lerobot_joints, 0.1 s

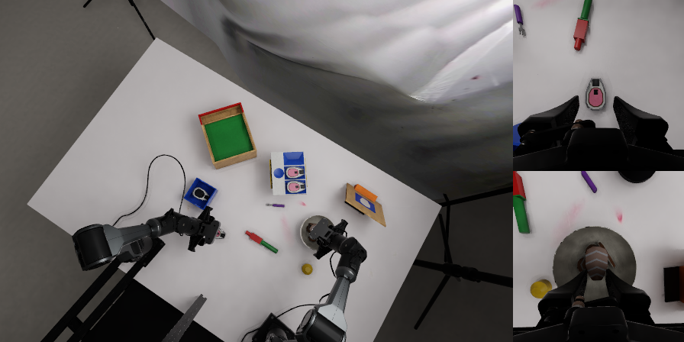R joints -3 115 -77 20 54 -95, 390 -249 63, 3 27 -96, 99 -15 -1, 32. L joints -27 90 -28 -51 24 91, 178 102 52, 8 -43 -90, -98 -19 1, 58. Camera 276 -30 1187, 16 10 -98, 54 -84 0
{"right_j1.pos": -3.2, "right_j2.pos": 114.6, "right_j3.pos": -76.8, "right_j4.pos": 20.2, "right_j5.pos": 54.4, "right_j6.pos": -95.1, "right_grip.pos": 32, "left_j1.pos": -27.1, "left_j2.pos": 90.5, "left_j3.pos": -27.8, "left_j4.pos": -51.5, "left_j5.pos": 24.2, "left_j6.pos": 91.0, "left_grip.pos": 58}

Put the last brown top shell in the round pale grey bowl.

{"right_j1.pos": -3.2, "right_j2.pos": 114.5, "right_j3.pos": -76.7, "right_j4.pos": 20.4, "right_j5.pos": 53.7, "right_j6.pos": -95.2, "right_grip.pos": 29, "left_j1.pos": -27.1, "left_j2.pos": 90.5, "left_j3.pos": -27.8, "left_j4.pos": -51.5, "left_j5.pos": 24.2, "left_j6.pos": 91.1, "left_grip.pos": 59}
